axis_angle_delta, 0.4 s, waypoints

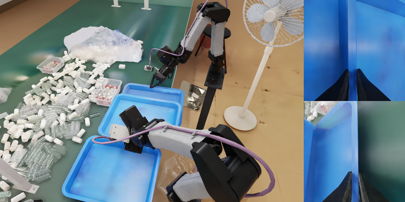R 309 -128 45, 46 61 -65, 15 -77 -62, 9. L 254 258 90, 47 -31 -83, 12 -91 41, 11. Camera 21 632 750, 25 -66 -71, -94 -35 0

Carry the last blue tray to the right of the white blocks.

right position: 0.8 -15.3 1.3; rotation: 0.14 -0.22 -0.96 2.9; gripper: 0.0
left position: 0.0 0.0 0.0; rotation: -0.66 0.74 0.14 0.1; gripper: 0.0
